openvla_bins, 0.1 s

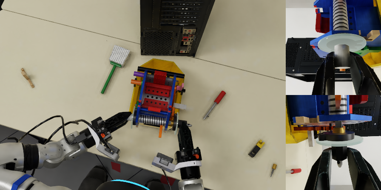R 105 85 789, -11 -93 35, 4 -35 -93, 20. L -40 55 799, 86 -48 16, 1 32 95, 18. Camera 942, 0 -32 -95

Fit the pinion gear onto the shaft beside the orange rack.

128 128 128 128 128 128 0 128 128 128 128 128 128 0
